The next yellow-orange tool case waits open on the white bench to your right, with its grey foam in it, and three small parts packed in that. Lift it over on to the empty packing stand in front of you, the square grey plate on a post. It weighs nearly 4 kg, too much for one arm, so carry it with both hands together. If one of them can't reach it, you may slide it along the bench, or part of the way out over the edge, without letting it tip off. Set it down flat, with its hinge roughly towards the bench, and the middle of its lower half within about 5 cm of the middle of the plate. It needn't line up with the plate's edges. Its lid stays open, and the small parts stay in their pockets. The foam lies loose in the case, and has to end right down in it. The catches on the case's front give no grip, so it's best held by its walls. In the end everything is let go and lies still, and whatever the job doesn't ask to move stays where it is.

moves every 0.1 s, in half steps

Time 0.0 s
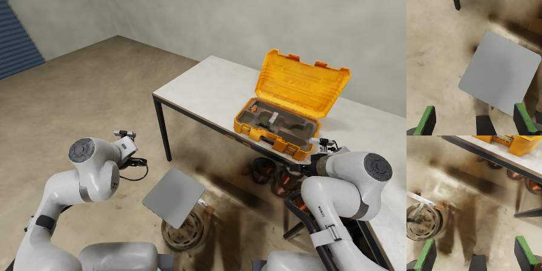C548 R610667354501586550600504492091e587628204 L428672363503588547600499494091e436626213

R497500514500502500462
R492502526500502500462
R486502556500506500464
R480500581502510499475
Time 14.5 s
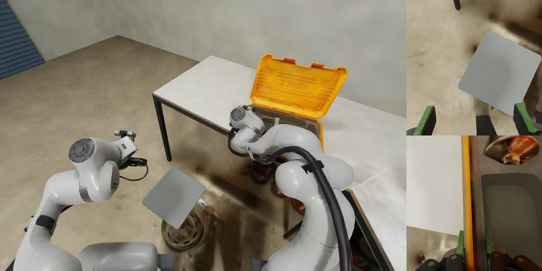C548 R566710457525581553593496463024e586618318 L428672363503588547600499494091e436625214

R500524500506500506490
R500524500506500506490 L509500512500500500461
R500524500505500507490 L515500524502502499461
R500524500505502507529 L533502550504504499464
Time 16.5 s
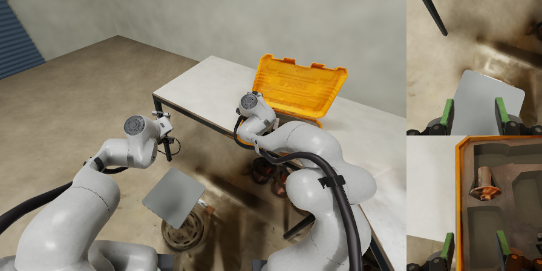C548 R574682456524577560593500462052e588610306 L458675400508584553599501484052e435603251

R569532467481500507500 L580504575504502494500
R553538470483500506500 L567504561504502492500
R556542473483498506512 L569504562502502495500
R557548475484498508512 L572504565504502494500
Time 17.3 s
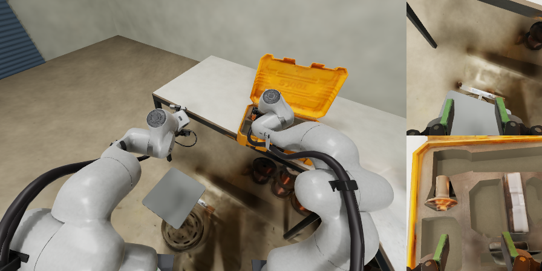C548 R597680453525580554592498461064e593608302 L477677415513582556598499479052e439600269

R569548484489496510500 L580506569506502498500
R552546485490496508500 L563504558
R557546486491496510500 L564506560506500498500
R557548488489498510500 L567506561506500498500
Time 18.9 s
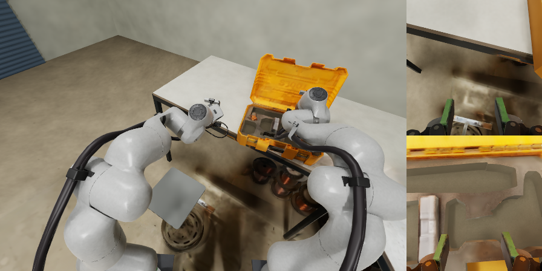C548 R642679448523584549592497461064e603609302 L517682438519577561595500470052e447606303

R571552508488498513500 L590510550505502496500
R557552509489498510500 L575510543
R559552511490496512500 L576512545504500499500
R561554510488496513500 L578512544504500499500
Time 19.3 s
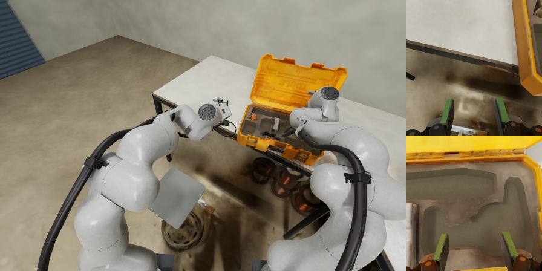C548 R652679447523585547592496461064e605610304 L528683442522575562595499468052e449609310

R572552510488496513500 L587512547504500501500
R555550512490498512500 L570510541
R558552513490498512500 L574512541504500501500
R560554512490498514500 L577512542
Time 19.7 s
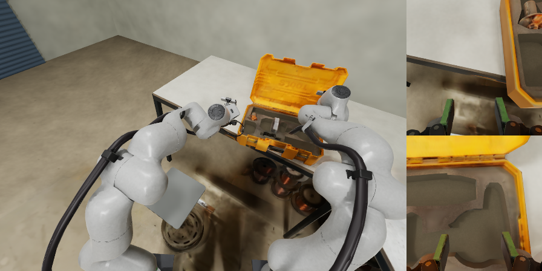C548 R664679446523586545592496461064e610612306 L540684446524574563594499465052e454614317

R571552513488496515500 L588514545506500500500
R556552514490496514500 L571512538
R557552516492496513500 L572514536
R548554517492496513500 L564512536504498501500
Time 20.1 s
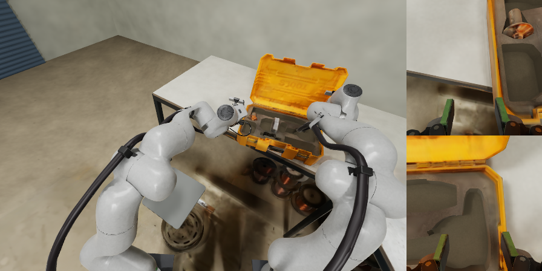C548 R675679446522588543592496461064e614615309 L551686449526573563593499463052e460620322

R544554516492496513500 L562510535
R540554515492498513500 L556510533504498501500
R533554516492498513500 L549508529
R521554516492498513500 L537508525
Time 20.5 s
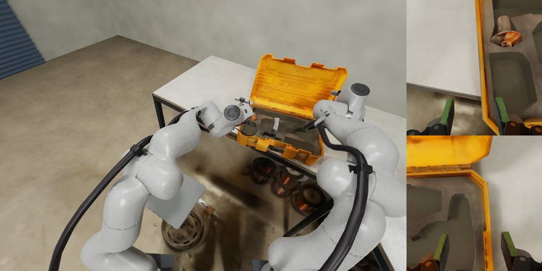C548 R682679445522588541592495461064e617618311 L558687451527572564593499462052e464624325

R514554516495496515500 L530506523504498501500
R508554516495496515500 L525504521
R507554514495496515500 L521504518
R507554512494496513500 L521506516
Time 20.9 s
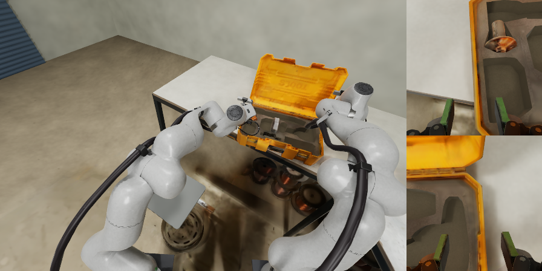C548 R686679446522589541592495461064e619620312 L562687453528571564592499461052e466628327

R507554512494496513500 L521506516
R509554512495496515500 L521506516
R504554511495498515500 L516506514
R498554511497498514500 L509504514
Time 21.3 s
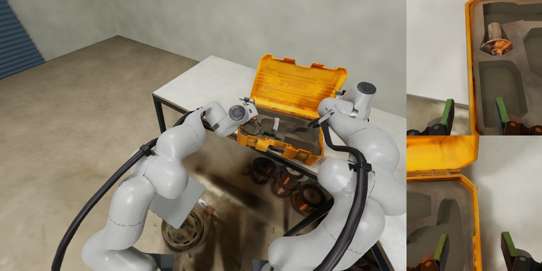C548 R688679446521589540592495462064e620621313 L565688453528571564592499461052e467629328

R491556512496498512500 L504504511
R490556512496496512500 L502504510
R488554513496496512500 L501504508
R488554513496496512500 L501504508
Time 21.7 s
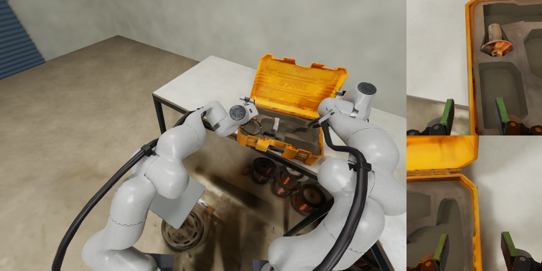C548 R688680446520590540592496462064e620622314 L565688454527571565592500462052e468630328

R491548512496498512500 L500504506
R493534511498498507500 L502502506
R496516508
R495500504
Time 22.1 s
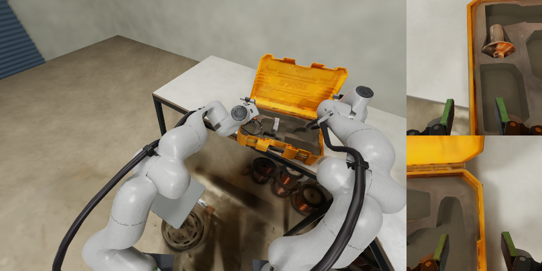C548 R688687447516591539593499463064e622624316 L566688455526571565593500463052e469631329

R496492499
R497490497
R498494494
R499498492
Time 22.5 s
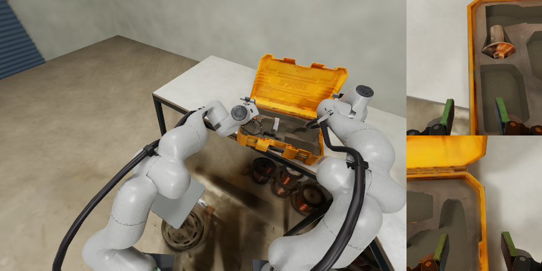C548 R688686448516590539593500463064e622624316 L566688455526571566593500463052e469631329

R499500492
R499500492
R499500492
R499500492
R497500492
R498500494
R496502495
R497502497
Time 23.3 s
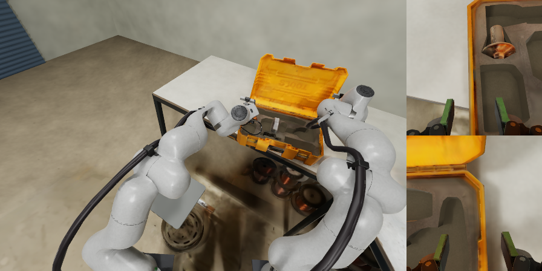C548 R687685447516591539593500463064e622624316 L566688455526571566593500463052e469631329

hold
hold
hold
hold
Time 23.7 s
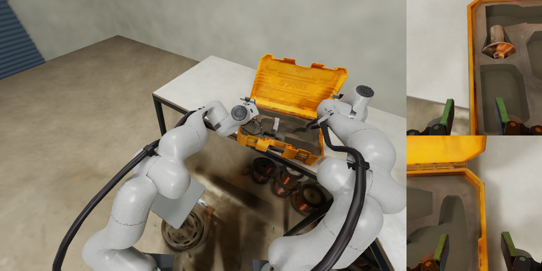C548 R687686447516591539593500463064e622624315 L566688455526571566593500463052e469632329

hold
R505512509 L501512504
R507526514 L506524511
R513552525 L513548525
R519576536 L521568539
R521572539 L523560541
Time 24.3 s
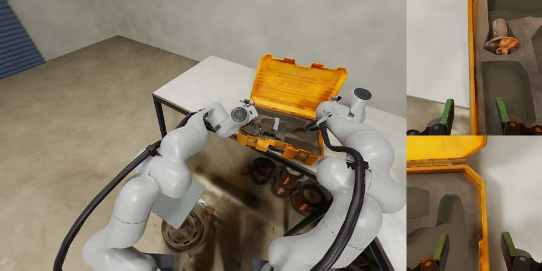C548 R687692447515591538593500463064e622625317 L566694457525572564593500464052e470635331

R523580545 L528564549
R524582549 L532564554506504498500
R521560546 L528546547506504498500
R521560546 L528546549506504498500
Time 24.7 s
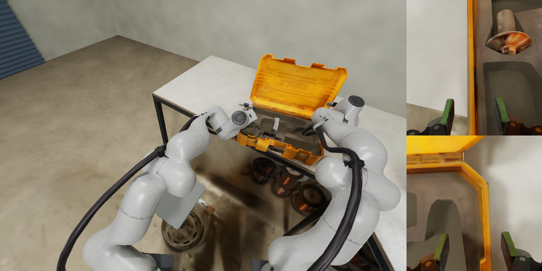C548 R688703450514592538593501463064e625630320 L568704461525573564593500464052e473643335

R521558546 L528544549506506498500
R521556546 L528540547506506498500
R520554544502498495500 L526540544506506498500
R521542539502498495500 L524532536506504498500
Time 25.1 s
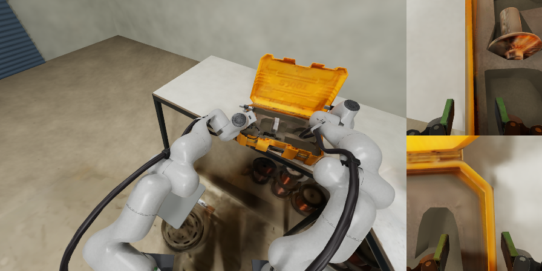C548 R689711453513592538593502463064e626634323 L570710466525572565593500464052e476652338

R519532536502498493500 L519522529504504499500
R518518532502500493500 L516510522
R515510529504500492500 L512502515
R514504527504500492500 L509498512
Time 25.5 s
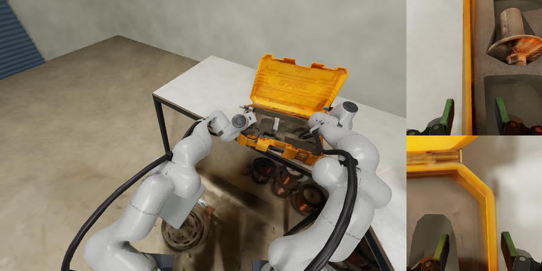C548 R690713454513592538593502463064e627637324 L571712468526571565593499464052e477657339

R515504524502500493500 L507498508
R514504522502500493500 L506500506
R514506521502500493500 L506502504
R511506519500500494460 L506504504501504502460
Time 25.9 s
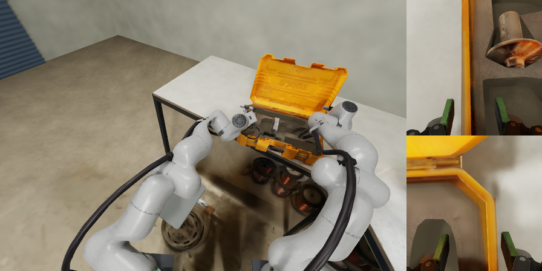C548 R690713455514591539593502463064e627638325 L572712469526571566593500463052e478658340

R510504516501500496460 L503504503500502500460
R508502510501500496460 L501502502500500500460
R505498502501500497460 L501500502500500500462
R500500500500502500460 L504500499500500500472
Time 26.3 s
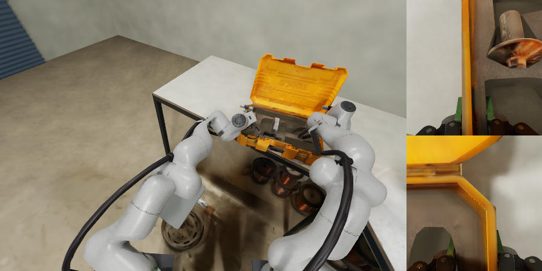C548 R691714457515591539593499464041e627640326 L572712469526571565593500462027e478659340

R500500500500502500460 L503500497500500500474
R500500500500504500460 L503500497500500500474
L503500497500500500474
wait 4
R501488502 L503488497
R501476502 L503476497
R501458502 L503458497
R501440502 L503440497
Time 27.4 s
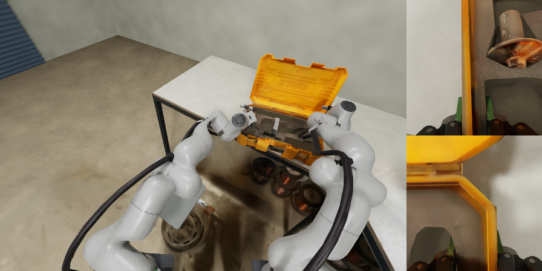C548 R691714457515591538594499465041e627640327 L572712469526571565593500462026e478659340

R501440502 L504440499
R501440502 L504440499
R501440502 L504440499
R501440502504504501490 L504440501
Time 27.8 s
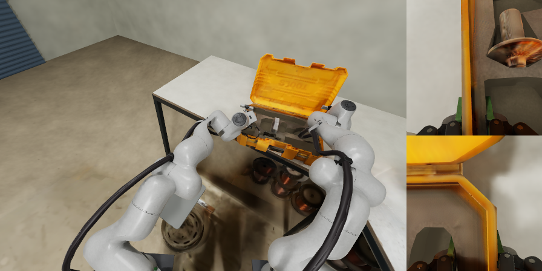C548 R691714456515592537594499465041e627641327 L571712469526572564593501462026e478659340

R501440502504504499490 L504440501
R501442502504504499490 L504440501
R503446501504504501490 L504442501
R500500500500500500490 L500500500500500500490
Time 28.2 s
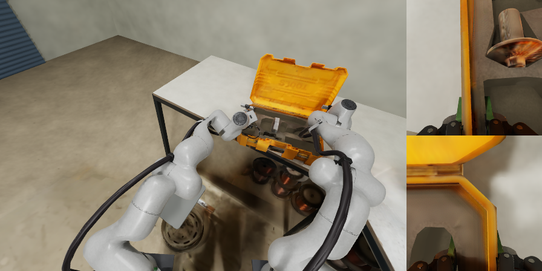C548 R691713456515592537594499465040e627641327 L572712469525573564593501462025e478659339

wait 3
R500492500504502501490 L500492500503500497490
R501486502506504500490 L500486500504500494490
R500476500506504500490 L500476500504500494490
R500466500506504500490 L500466500504500494490
R500454500506504500490 L500454500504500494490
R500444500506504500490 L500444500504500494490
R500444500506504500490 L500444500504500494490
R500444500506504500490 L500444500505500496490
R500444500506504500490 L500444500505500496490
R500444500506504500490 L500444500505500496490
R500448500506504500490 L498444501507500495490
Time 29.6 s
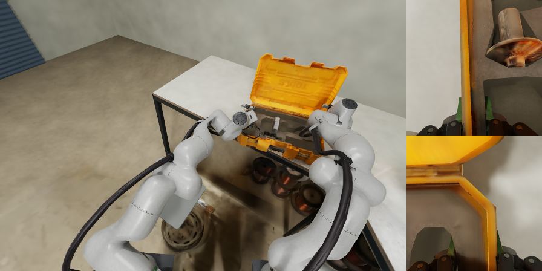C548 R692711457515592537594499465040e627640327 L572712469525573563592501462024e478659339

R497458499505504502490 L499446503507500495490
R497474497 L496450501505498496490
R495494498 L494458502
R495508498 L494466502
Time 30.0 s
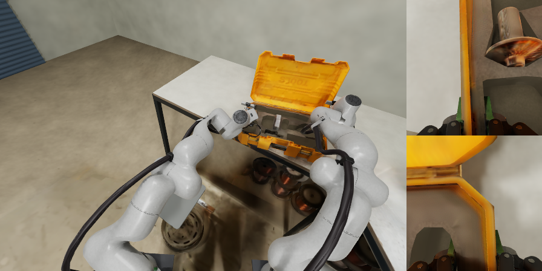C548 R692704457516591539593500463041e626638326 L572707469526572564592500462024e478657339

R495516498 L494478502
R497518499 L496486501
R500514500 L499490503
R503508501 L501492504
